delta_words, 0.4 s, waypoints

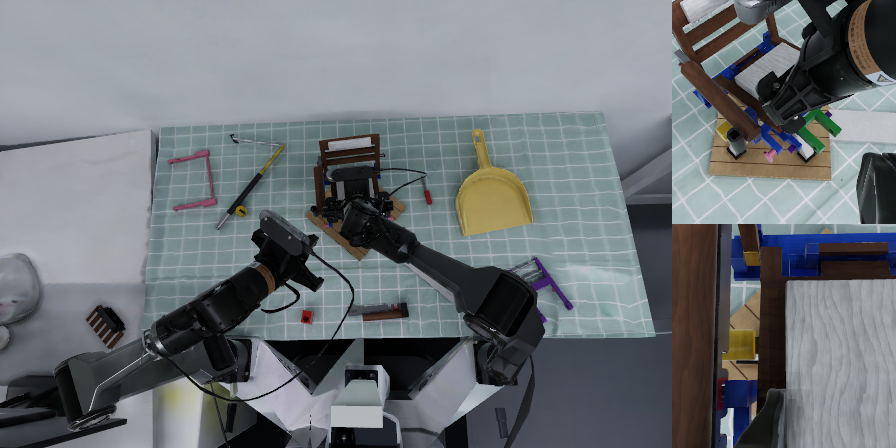R -10 884 327, -5 87 48, 100 0 9, 84. L -92 731 198, 48 65 59, 77 0 -63, 0. Camera 1062, -6 95 30, 100 6 0

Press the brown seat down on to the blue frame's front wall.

R left 1 down 6 away 2 tipaway 0 close 41 L right 0 tipaway 0
